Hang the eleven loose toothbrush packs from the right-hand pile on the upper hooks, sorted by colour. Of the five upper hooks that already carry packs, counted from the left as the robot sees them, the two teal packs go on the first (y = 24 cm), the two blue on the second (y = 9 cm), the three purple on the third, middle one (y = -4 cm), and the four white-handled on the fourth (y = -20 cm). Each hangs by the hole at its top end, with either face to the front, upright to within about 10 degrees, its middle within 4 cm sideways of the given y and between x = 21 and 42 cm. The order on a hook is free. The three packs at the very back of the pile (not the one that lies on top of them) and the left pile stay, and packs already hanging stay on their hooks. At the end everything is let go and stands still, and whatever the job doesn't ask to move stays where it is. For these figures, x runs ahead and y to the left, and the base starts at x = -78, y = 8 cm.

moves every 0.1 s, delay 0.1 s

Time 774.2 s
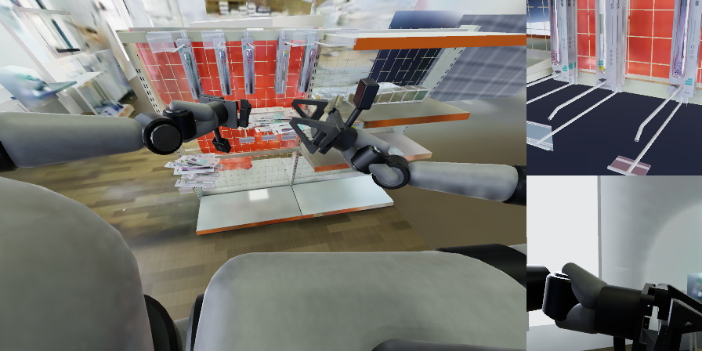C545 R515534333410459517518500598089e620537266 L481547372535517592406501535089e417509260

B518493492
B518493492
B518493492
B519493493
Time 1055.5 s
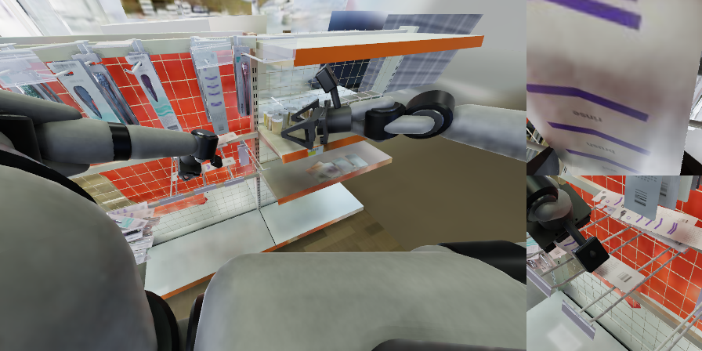C546 R515552344412531535538501593089e619534264 L427606351449586508529526408049e427522281

L501501497
hold
hold
hold
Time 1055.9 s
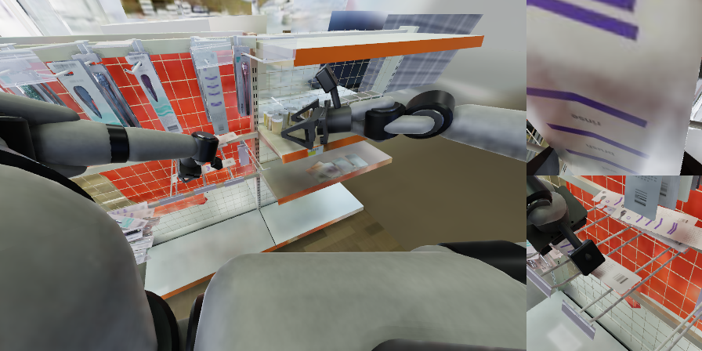C546 R515552344412531535538501593089e619534264 L427606350449586509528526408049e426522281

L500500500500500500523
L500500500500500500523
L500500500500500500513
hold
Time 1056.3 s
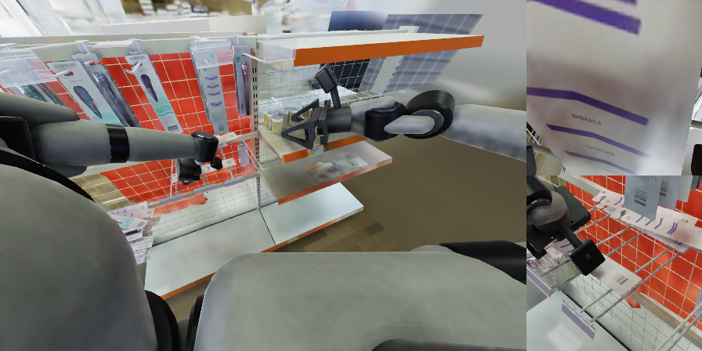C546 R515552344412531535538501593089e619534264 L427606350449586509528526408070e426522281

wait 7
L501497501500500500495
L503494501500500500495
L507487501501500499494
L510482500501501498500
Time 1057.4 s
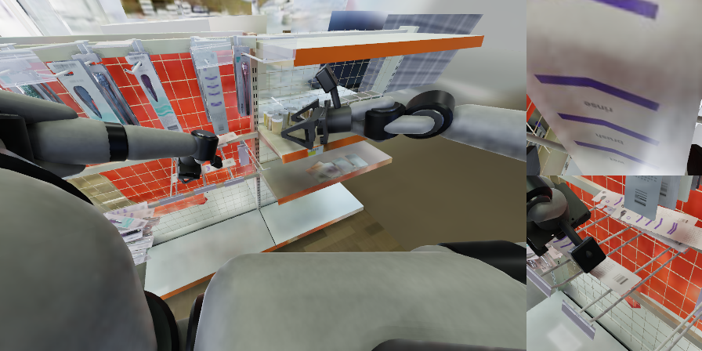C546 R515552344412531535538501593089e619534264 L428604350449586509528527408066e426521280

L510490499503500491500
L508500499505499485500
L507504498506498483500
L509505493505496483500
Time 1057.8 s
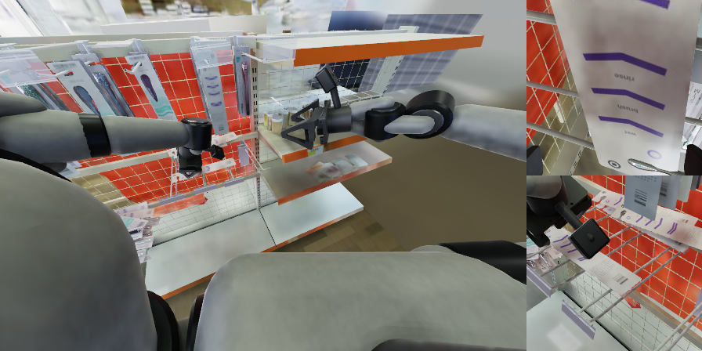C546 R515552344412531535538501593089e619534264 L432599352461591516532529410064e422520275

L511500497504496483500
L510499499503496483500
L504502501500498482500
L501506502498500482500
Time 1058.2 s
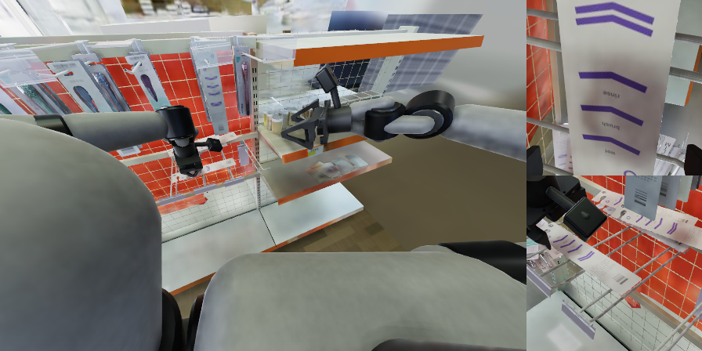C546 R515552344412531535538501593089e619534264 L437598351484597520544525414064e417522269

L496507502495501485500
L494508501493502488500
L497507503493504489500
L501503504491504488500
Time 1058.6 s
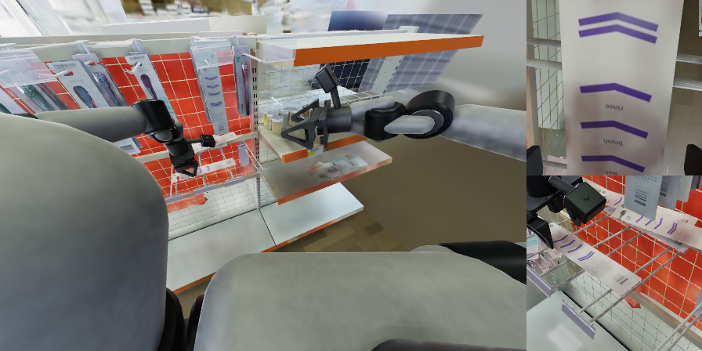C546 R515552344412531535538501593089e619534264 L435600353503599514545511411064e415522267

L503501504488504487500
L506500505493503492500
L506501503498502497500
L505502501
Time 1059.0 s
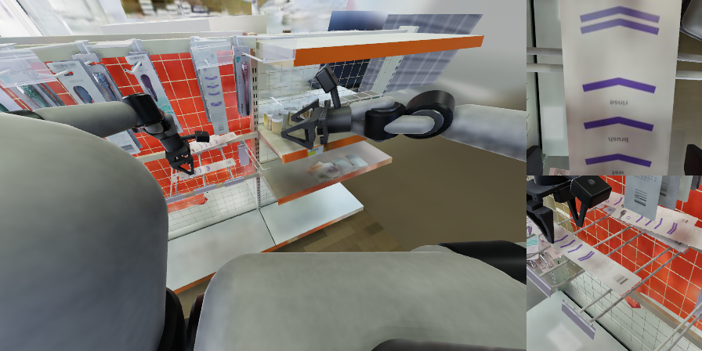C546 R515552344412531535538501593089e619534264 L434600353516599502543495410064e416523269

L503502501
L503502501
L503502501
L502501501
